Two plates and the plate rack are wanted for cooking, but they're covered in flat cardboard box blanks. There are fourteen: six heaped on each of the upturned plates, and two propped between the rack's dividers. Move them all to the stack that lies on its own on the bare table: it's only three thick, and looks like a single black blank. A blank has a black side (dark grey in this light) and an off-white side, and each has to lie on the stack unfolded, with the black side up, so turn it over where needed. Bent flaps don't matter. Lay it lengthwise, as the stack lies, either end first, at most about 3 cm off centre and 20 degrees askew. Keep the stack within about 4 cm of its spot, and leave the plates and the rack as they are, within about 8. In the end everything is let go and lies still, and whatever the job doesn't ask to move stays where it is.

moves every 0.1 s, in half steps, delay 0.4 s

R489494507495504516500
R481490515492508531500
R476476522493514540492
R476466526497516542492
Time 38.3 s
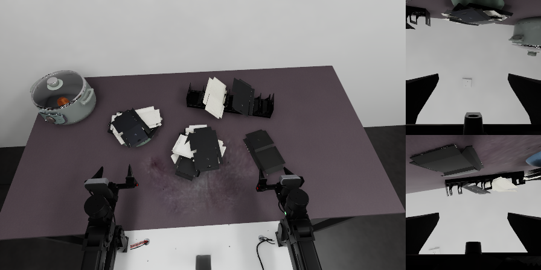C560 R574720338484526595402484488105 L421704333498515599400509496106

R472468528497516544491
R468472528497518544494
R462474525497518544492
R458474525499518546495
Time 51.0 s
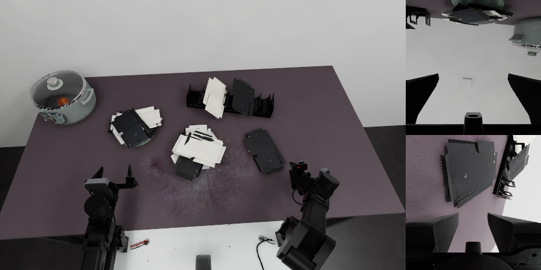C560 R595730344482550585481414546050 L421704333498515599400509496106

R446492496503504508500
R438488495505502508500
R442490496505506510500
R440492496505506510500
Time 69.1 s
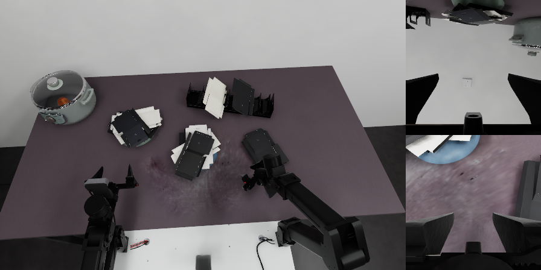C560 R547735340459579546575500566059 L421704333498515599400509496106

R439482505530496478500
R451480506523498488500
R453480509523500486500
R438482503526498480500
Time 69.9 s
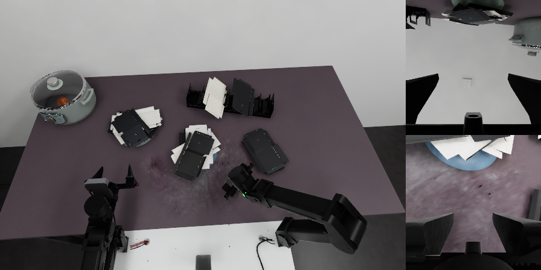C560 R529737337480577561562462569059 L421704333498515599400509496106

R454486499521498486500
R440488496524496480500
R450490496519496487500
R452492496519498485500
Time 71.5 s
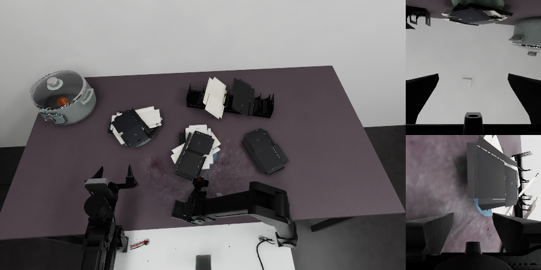C560 R496738330502554584521418553059 L421704333498515599400509496106

R482496499508498497500
R482496499508498497500
R486496501506500498500
R492494503
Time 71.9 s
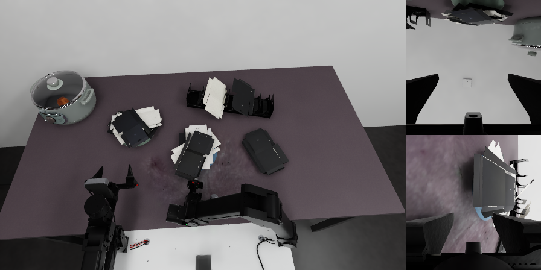C560 R493738329503551586516415550059 L421704333498515599400509496106

R496494504
R496496504
R496496504
R496494504
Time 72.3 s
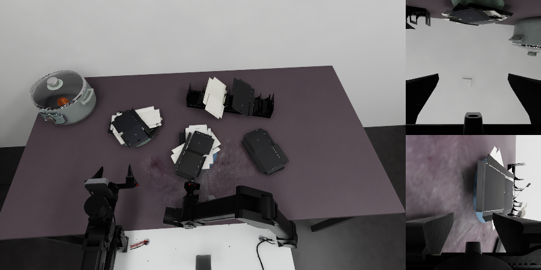C560 R491738328504549587512413548059 L421704333498515599400509496106

R496496504
R498498502
hold
hold
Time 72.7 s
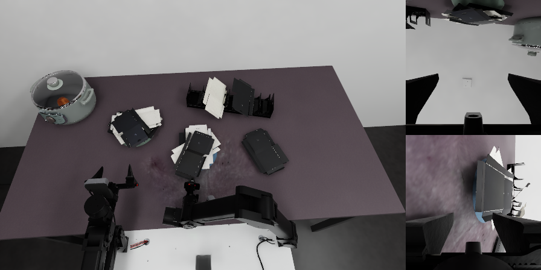C560 R491738328504548587513413548059 L421704333498515599400509496106

hold
R502498520
R507496539
R508496549
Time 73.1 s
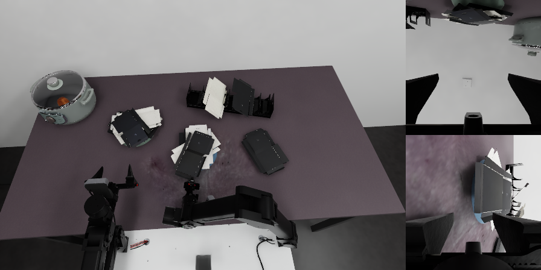C560 R490738328503548588514413547059 L421704333498515599400509496106

R507494547
R500498526
R495498508
R490492493508494495481
R487482491521494490481
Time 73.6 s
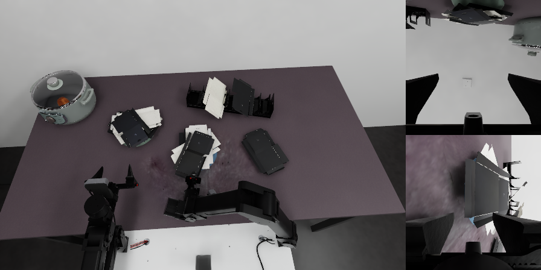C560 R492737337505547588514412546059 L421704333498515599400509496106

R487474489529494488469
R491476487529496486479
R495474486529500486469
R497474482529502486479
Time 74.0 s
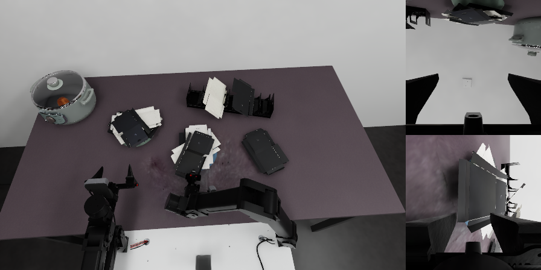C560 R491735338504542591511410541041 L421704333498515599400509496106

R499484488519502491492
R500494496508500497500
R500482500
R500466500
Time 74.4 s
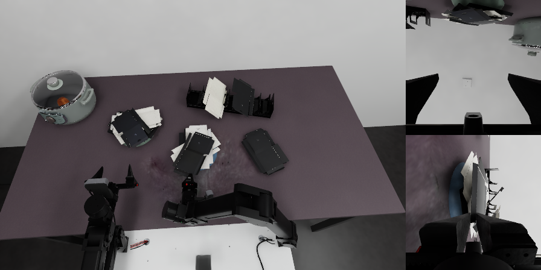C560 R490730335505522597502403522001 L421704333498515599400509496106

R500454500
R502452500
R502470500
R502486498
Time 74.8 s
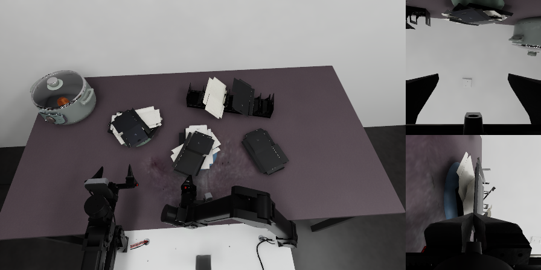C560 R489728334505521598501402521001 L421704333498515599400509496106

R502496498
R500496498
R500494498
R500496498
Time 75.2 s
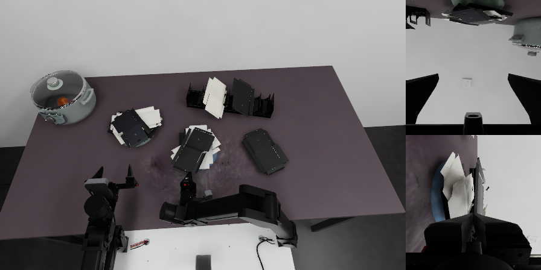C560 R489723335506520598501402520001 L421704333498515599400509496106

R500496500
hold
hold
hold
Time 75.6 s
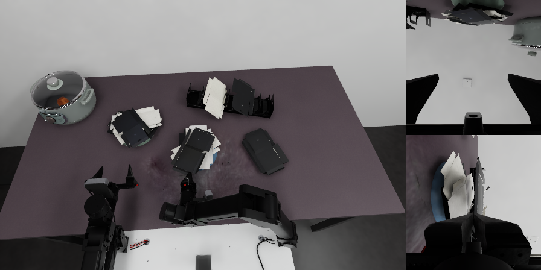C560 R489722334506520598501402520001 L421704333498515599400509496106

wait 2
R526488506498496500500
R551474512494490500500
R539474513494490502500
R537476515494488502500
R549482514492484499500
R557472514494482502500
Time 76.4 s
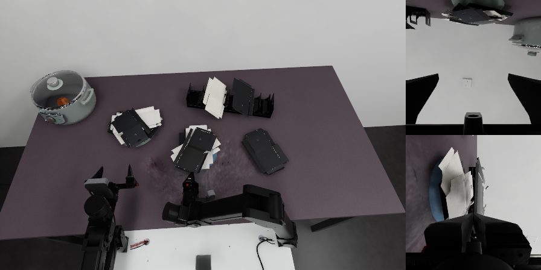C560 R495720335504521598500402521001 L421704333498515599400509496106

R531480510496486502500
R529484510496486500500
R545486511494482500500
R561478517494482502500
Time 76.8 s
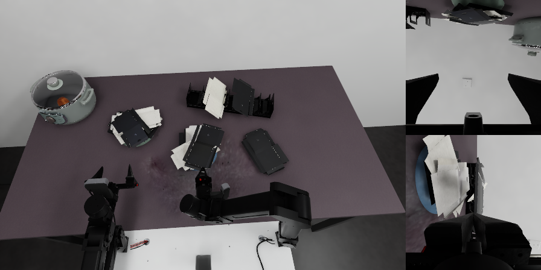C560 R506714338497524597500403524001 L421704333498515599400509496106

R531484510496486502500
R531490508496484502500
R547490510494482502500
R561484517494482502500
